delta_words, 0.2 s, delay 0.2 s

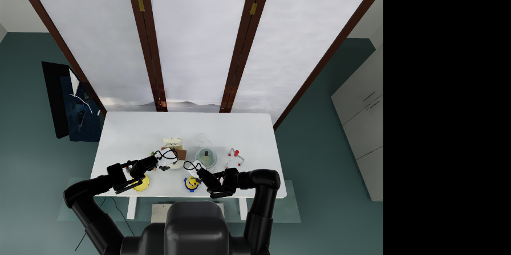R 34 1138 322, -21 93 -32, -52 17 84, 9, tips -52 133 175, -58 168 194, -58 128 143, -77 133 132, -96 140 122. L -90 1075 369, 18 97 -18, 75 -2 66, 23, tips 38 116 198, 41 175 210, 43 126 150, 65 130 145, 85 133 139. Camera 1269, 1 87 49, 100 -1 0

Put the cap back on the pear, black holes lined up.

R left 14 down 5 near 2 cw 2 close 9t500499500i500501500 L left 87 down 3 away 82 tipaway 1 ccw 1 open 8t500501500i500499500
